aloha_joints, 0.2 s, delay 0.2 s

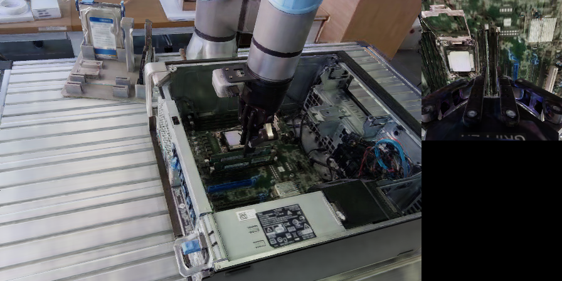R joints 62 -92 133 -131 -90 -115, 399 -61 87, 0 0 -100, 100 -4 0, 17. Camera 756 -303 520, -63 29 -72, 30 95 12
[1.082, -1.610, 2.317, -2.290, -1.576, -2.015, 0.19]

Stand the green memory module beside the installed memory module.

[1.084, -1.600, 2.320, -2.305, -1.577, -2.018, 0.36]
